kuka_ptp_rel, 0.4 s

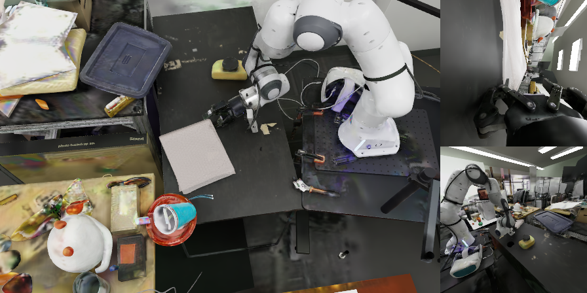R joints -6 39 -10 -137 137 104 -85, 573 3 61, 85 47 -25, 22 13 97, 88. Camera 443 720 1252, 5 -46 -89, -100 -10 0

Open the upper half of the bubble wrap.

PTP_REL {A1 -0.59, A2 0.22, A3 -0.27, A4 -0.55, A5 -0.61, A6 -2.20, A7 -0.33}
GRIP(38.0)
